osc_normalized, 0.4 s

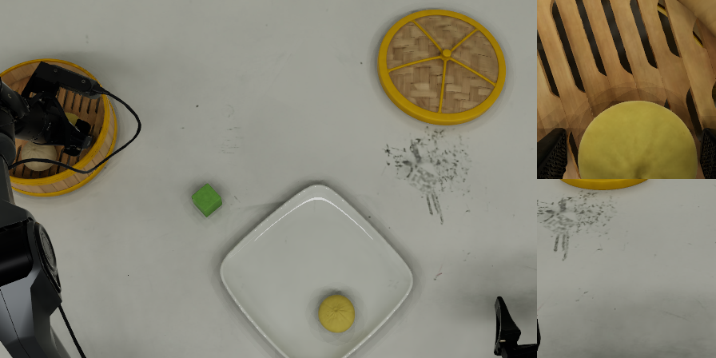R 165 -288 103, 90 6 -44, 7 -100 0, 100. L 460 402 40, 30 -15 -94, -41 -91 1, 71. Camera 8 82 1013, 35 0 -94, -1 -100 0

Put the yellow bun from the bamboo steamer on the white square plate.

[0.000, 0.000, 0.000, 0.000, 0.000, 0.000, -1.00, 0.009, 0.007, 0.006, 0.015, -0.019, 0.002, 0.23]
